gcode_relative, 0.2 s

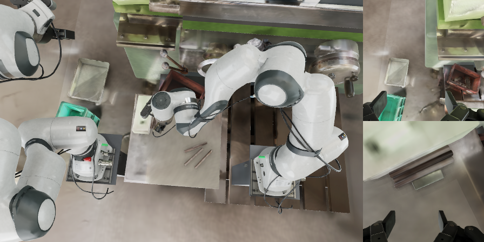R 154 95 62, 1 1 -100, 88 -48 1, 70. L 352 480 463, 48 0 -88, 0 -100 0, 89. Camera -140 7 1242, 26 1 -97, 8 -100 1

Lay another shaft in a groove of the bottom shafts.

T1 G91 G1 X-23.6 Y-16.3 Z0.8 A0.1 B0.2 C-14.4 S70.1
T2 G91 G1 X0.0 Y0.0 Z0.0 A0.0 B0.0 C0.0 S88.9
